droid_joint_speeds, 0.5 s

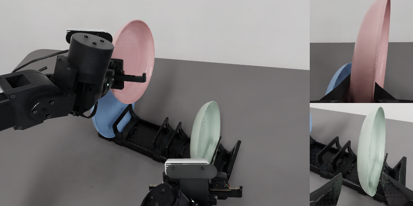R joints 70 79 38 -5 59 36, 246 -77 151, 92 1 -38, 6 -99 12, 51. L joints -40 78 66 -14 -35 -17, 385 123 292, 92 -1 -38, 0 -100 2, 10. Camera -45 -35 632, 69 10 -71, 15 -99 0

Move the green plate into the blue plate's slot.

[0.05, -0.28, -0.18, 0.00, -0.06, -0.10, 0.40, -0.28, 0.21, -0.12, 0.24, -0.25, -0.21, 1.00]
